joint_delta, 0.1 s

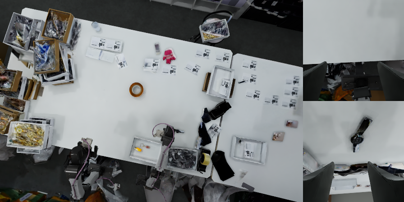R joints -5 136 128 -75 12 -103, 490 -340 94, 10 -23 -97, 99 13 7, 57. L joints 11 86 111 -87 6 10, 280 272 307, 48 -2 -88, -2 -100 1, 87. Camera 658 -103 1503, 5 2 -100, 23 -97 0

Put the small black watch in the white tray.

R482562555490527462501
